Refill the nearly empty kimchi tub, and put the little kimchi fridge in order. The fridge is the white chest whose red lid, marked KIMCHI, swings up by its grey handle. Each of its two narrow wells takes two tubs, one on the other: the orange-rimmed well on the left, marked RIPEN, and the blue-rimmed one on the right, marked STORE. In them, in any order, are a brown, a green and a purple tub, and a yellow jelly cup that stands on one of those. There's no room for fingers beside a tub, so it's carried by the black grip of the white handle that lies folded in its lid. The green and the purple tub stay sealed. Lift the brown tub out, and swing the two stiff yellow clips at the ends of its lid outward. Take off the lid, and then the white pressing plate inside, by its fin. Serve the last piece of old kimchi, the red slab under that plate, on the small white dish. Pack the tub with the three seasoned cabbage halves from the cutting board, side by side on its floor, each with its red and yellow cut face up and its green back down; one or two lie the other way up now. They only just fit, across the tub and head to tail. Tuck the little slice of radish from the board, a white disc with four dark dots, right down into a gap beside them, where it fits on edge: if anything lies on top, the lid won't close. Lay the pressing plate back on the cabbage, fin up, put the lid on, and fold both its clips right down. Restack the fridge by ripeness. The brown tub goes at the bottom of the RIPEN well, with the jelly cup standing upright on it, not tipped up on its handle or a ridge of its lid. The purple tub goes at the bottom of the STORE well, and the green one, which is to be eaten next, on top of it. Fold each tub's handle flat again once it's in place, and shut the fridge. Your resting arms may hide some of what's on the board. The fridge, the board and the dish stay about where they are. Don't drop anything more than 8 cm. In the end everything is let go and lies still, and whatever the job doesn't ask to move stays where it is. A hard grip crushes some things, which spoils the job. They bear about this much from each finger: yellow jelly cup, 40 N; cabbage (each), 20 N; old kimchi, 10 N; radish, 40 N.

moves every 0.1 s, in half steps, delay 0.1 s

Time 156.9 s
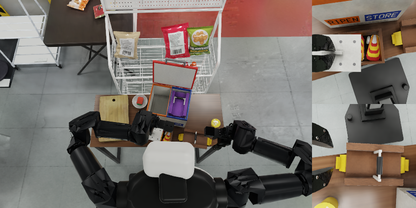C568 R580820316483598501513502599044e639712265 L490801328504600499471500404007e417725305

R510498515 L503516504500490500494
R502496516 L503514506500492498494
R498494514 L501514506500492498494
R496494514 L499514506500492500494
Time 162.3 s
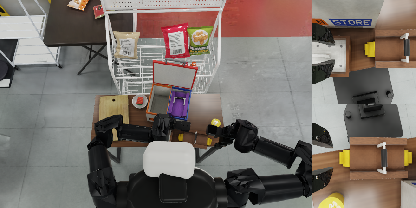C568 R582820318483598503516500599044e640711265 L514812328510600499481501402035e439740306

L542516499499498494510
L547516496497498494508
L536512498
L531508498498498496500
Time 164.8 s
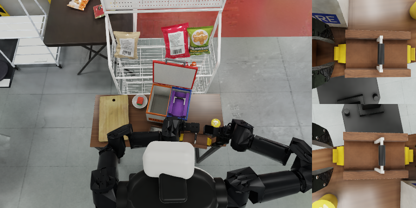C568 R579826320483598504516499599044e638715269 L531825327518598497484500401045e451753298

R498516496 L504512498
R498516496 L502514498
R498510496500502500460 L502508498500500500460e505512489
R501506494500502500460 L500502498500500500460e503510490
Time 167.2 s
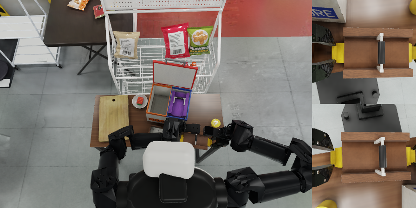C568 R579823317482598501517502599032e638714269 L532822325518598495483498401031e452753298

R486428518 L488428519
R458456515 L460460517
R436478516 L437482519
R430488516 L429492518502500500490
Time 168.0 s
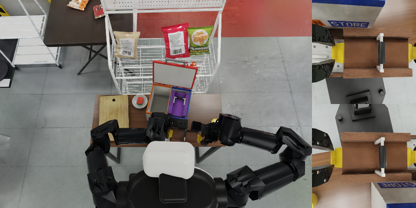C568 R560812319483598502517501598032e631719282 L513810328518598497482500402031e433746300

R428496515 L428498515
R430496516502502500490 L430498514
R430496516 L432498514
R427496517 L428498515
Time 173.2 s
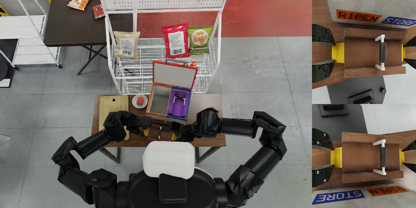C568 R525821324461592507518500598032e618722299 L480819333538592493481501402032e400743275

R496506498507502539490 L504508497490500465490
R494506497507502539490 L504508497492500465490
R494506499506502537490 L504508497492498463490
R494506499506500537490 L504508497490498463490
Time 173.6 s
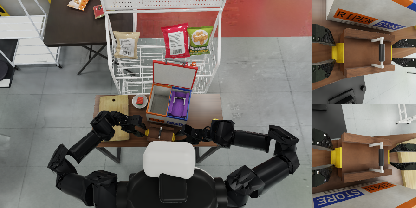C568 R523822323436576513519499598032e628724285 L481821332562578488480501402032e398745269

R496506502507500539490 L506506499492498463490
R498506502506502537490 L508506499492498465490
R496504502506502535490 L508508499492500465490
R498504504504502519517 L510506501492500465490
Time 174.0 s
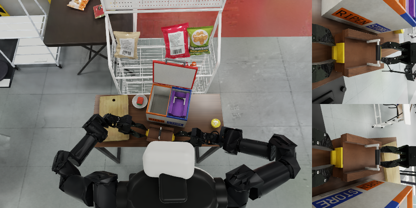C568 R522822323418555516519500598032e630728279 L482821332580558484481501402032e402750268

R500504502502500504517 L512506499492498465490
R500502502500500500515 L510504499494498479517
R500498504500500500508e501506492 L503504506498498496517
R498496504 L499502506500498502514
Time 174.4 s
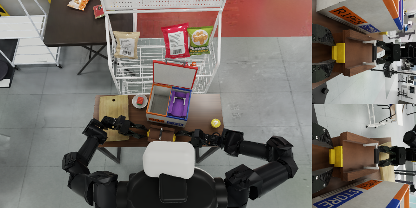C568 R521823323415551516519500598046e629731279 L484822331590540482480500402036e409756270

R500494504 L495502505500498502507
L495502505
L495504505
L496502503
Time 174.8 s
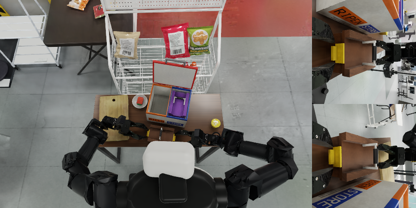C568 R521823324415551516519500598048e629731278 L484822331590541482481500402047e409756270

hold
hold
hold
hold
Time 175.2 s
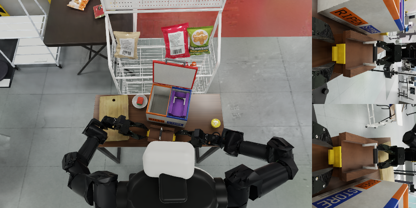C568 R521823324415551516519500598048e629731278 L484822331590541483481500402047e409756270

hold
R514488498 L473486505
R529478495 L446474510
R535472496502498498500 L434468516
R518482498 L460482511
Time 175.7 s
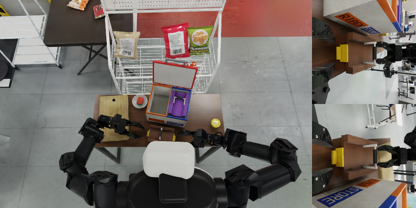C568 R525820323416551516518500598048e632729276 L477819332589541482481499402047e407754270

R506466501504490497495 L461480505
R502444498507482491495 L448470500
R503428508509480489500 L433464504
R499450508507486495500 L461478503
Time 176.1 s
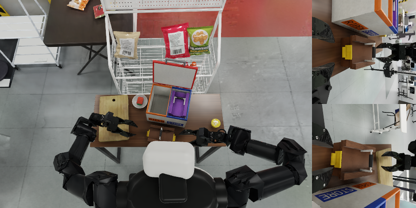C568 R528813321417555509509497600045e634723274 L467813333589541482481499402047e403751269

R493464509509486495500 L462478501
R492470501509478489500 L450470498
R489464507509478491500 L445470501
R485468510509476489494 L473486503
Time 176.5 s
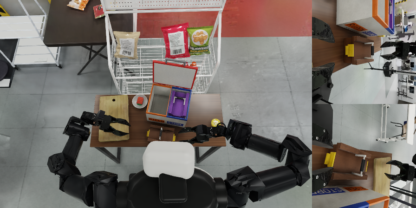C568 R527806322420560501495492600044e635719275 L457808333589541482481499402047e400748268

R479474508512470485494 L494496501
R473474509514466486494
R473480509514466484500
R473486511514468484500
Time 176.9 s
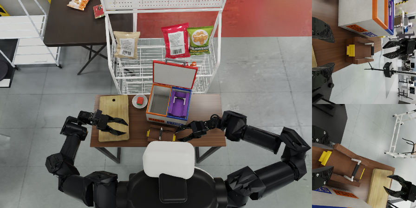C568 R524802322429569489472486595038e632718282 L455807334589541483481500402047e399747268

R473486511514466486500e468512547
R473490511514466484500e464514546
R473494511512470485500
R471494507512468485500 Le495490507
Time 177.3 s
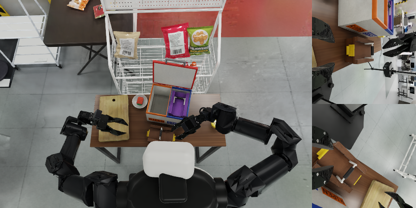C568 R519800323442579479447483583037e625720292 L455807334589541483481500402047e399746268

R473496511512466483500 Le495490507
R471498509512466483495 L496502500
R473500509512468483495
R475500507512468483495
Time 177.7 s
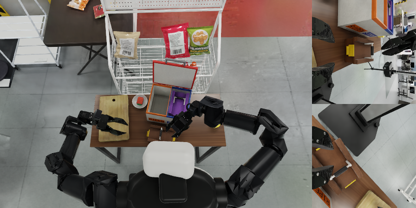C568 R513799324458587474426484566035e615719303 L455807334589541483481500402047e398745269

R475500509512466483500
R475500509512466483500
R475500509512468483500
R485500506507482491500
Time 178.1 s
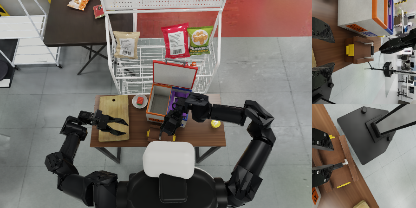C568 R508799325476593474411489544032e603718312 L455807333590541483481500402047e398745269

R487500505507484493500
R489502507507482489500
R483500504507480489500 Le495490507
R491500505505486493500e473504511 Le495490507
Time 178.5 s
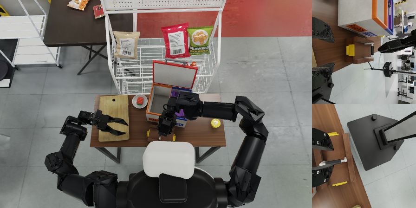C568 R505799326486596476405494531032e595716316 L455807334590541483481500402047e398745269

R492500503505488493500e475504509
R487500505505486493500
R484500502505482493500
R493502505505490495500
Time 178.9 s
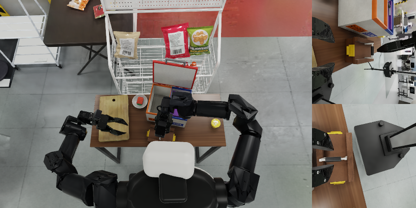C568 R503799326494597478402498521032e589716318 L455807334589541483481500402047e398744270

hold
hold
hold
hold
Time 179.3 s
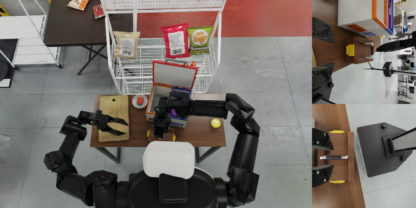C568 R502799327496598480402499518032e586716319 L455807333590541483481500402047e398744270

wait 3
R500510500
R500520500
R500522498
R502518498498498500500
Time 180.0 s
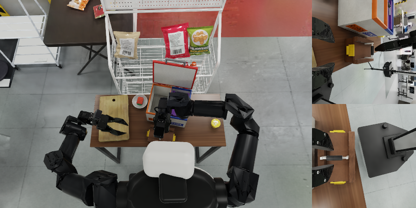C568 R503801327496598480402500518032e586716319 L455807334590541483481500402047e398744270

R500516498
R500516498
R498516496
R498516498
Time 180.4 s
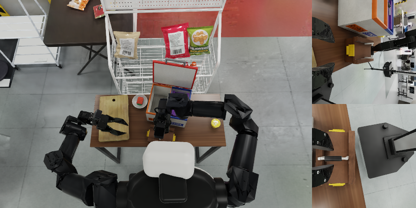C568 R503804327496598480401500517032e585717319 L455807334590541483481500402047e398744270

R500510498500500500468
R500506498500500500468
R498502498498500500476
R500502496498500500489
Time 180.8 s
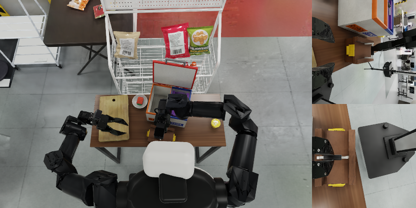C568 R503806327496598480402500517012e585718319 L455807334590541483481500402047e398744270

R500502496500500500489
R500502496500500500489
hold
hold
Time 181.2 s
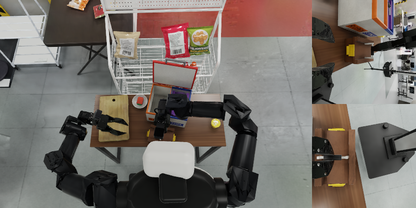C568 R503806327497598480402500517012e585718319 L455807334590541483481500402047e398744270

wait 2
R500490498
R500478498
R498448496500506500490
R494422499502512502490
R490406497504524502490
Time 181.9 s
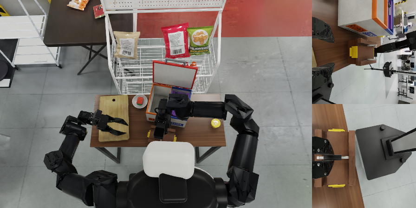C568 R504801325497598478402502521012e587716319 L455807334590541483481500402047e398744270

R491404489504534502490
R492402483504536502490
R494402483504536502490
R494402485504538502490e514472498
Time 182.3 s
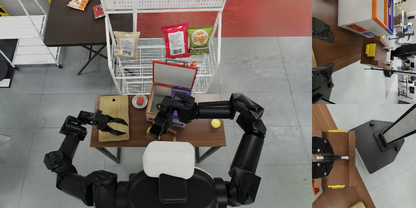C568 R503784322492598480411502545012e592710318 L455807334590541483481500402047e398744270

R494402485504538502490e506470501
R491412495503536504490
R491420507506536503490
R492436529504538502490
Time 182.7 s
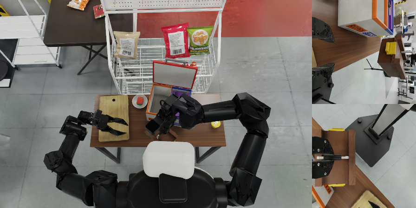C568 R503767319487598483428502569012e593704318 L455807334590541483481500402047e398744270

R491448543504536502490
R492468564504538502490
R491478573504536502490
R495486556502524500490
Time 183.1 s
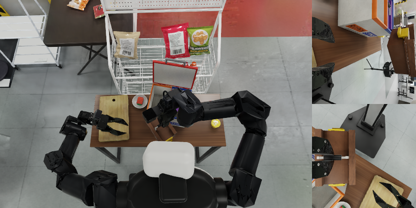C568 R502761328483598488449502586012e590701319 L455807334590541483481500402047e398744270

R493486558504524500490
R494490568502530500490
R497492562502526502490
R497492562504526502490
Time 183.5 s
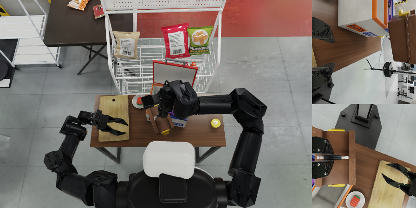C568 R502760340481598491466502594012e586701320 L455807334590541483481500402047e398744270

R494494570502530500490e475486505
R493492562502524502490e477484505
R498490564504526500490
R497494572502532500490
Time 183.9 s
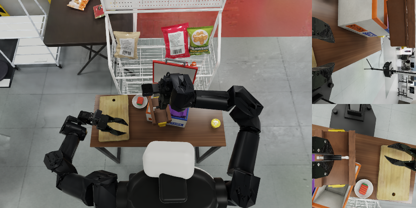C568 R501761352480598495484501599012e582700321 L455807334590541483481500402047e398744270

R495494560502526500490
R498494552502522502490
R496494548502520502490
R496494546502520502490
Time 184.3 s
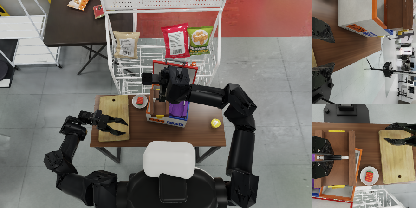C568 R501762363480598499502502600012e577700322 L455807334590541483481500402047e398744270

R493492537504516500490
R494492532504512500490
R495490526502508502490
R497490522502508502490
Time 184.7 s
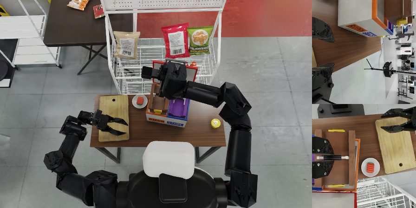C568 R501763369480598502512501599012e572701323 L455807334590541483481500402047e398744270

R496490520502508502490
R496490520502508502490e490484501
R498490520502508500490e490482501
R499486522504506500490
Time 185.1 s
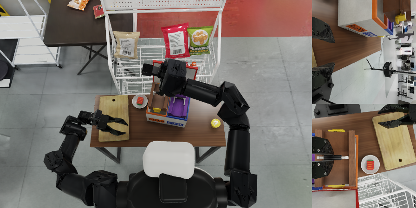C568 R501764372480598502518502598012e571700323 L455807334590541483481500402047e398744270

R496488514
R497488508
R495488505
R495488505
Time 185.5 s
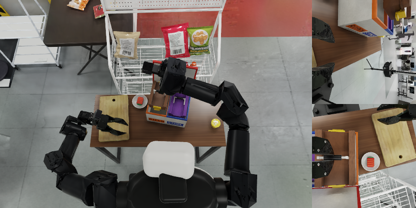C568 R501763374480598503520501598012e570700323 L455807334590541483481500402047e398744270

R496488503
R496488503
R496490503
R498492504
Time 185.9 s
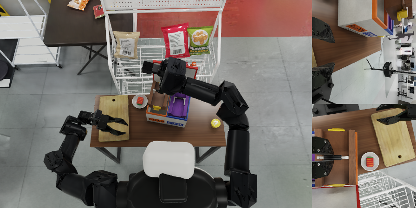C568 R501763374479598503520501598012e570700323 L455807334590541483481500402047e398744270

R500496502
hold
hold
hold
R504514500
